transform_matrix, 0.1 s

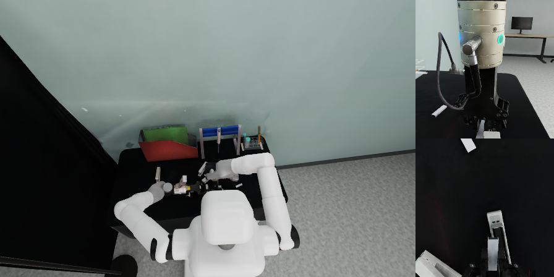R 396 -26 61, -1 -13 -99, -99 15 -1, 12. L 378 49 89, 7 -98 -18, -100 -7 0, 32. Camera -119 52 1247, 62 -3 -79, -7 -100 -2
right matrix: -0.154 -0.988 -0.011 0.396 -0.980 0.155 -0.126 -0.026 0.126 -0.008 -0.992 0.061; gripper: 0.012
left matrix: 0.014 -0.997 0.071 0.378 -0.178 -0.073 -0.981 0.049 0.984 0.001 -0.178 0.089; gripper: 0.032

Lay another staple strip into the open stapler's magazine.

right matrix: -0.019 -1.000 -0.005 0.389 -0.991 0.019 -0.133 -0.019 0.133 0.002 -0.991 0.060; gripper: 0.007
left matrix: 0.015 -0.997 0.071 0.379 -0.178 -0.073 -0.981 0.049 0.984 0.002 -0.178 0.089
